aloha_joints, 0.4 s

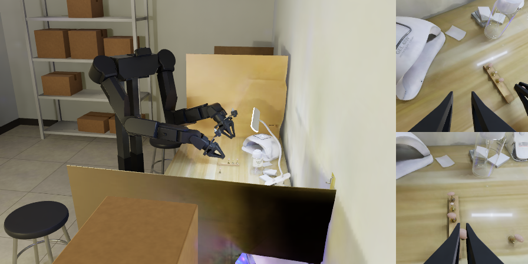R joints -44 -5 43 -46 -25 4 28, 623 104 54, 66 52 -55, 62 -79 0, 7. L joints 30 11 10 84 -16 3 -70, 577 218 122, 65 15 -75, 23 -97 0, 23. Camera 1806 -1099 797, -71 62 -34, 66 75 0
[0.526, 0.185, 0.181, 1.470, -0.288, 0.051, -1.228, 0.23, -0.771, -0.084, 0.754, -0.807, -0.444, 0.064, 0.481, 0.07]

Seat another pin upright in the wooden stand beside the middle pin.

[0.526, 0.185, 0.181, 1.470, -0.288, 0.051, -1.228, 0.24, -0.800, -0.109, 0.814, -0.740, -0.493, 0.049, 0.443, 0.00]
